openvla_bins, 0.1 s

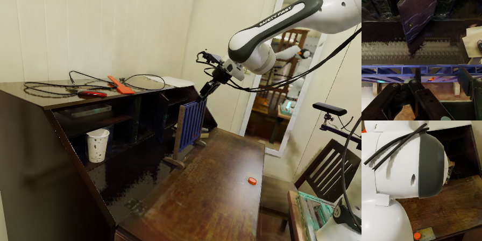R 89 -96 850, -57 67 47, 45 -23 87, 52. Camera 430, 16 -93 -33

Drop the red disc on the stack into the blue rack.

128 128 128 128 128 128 153
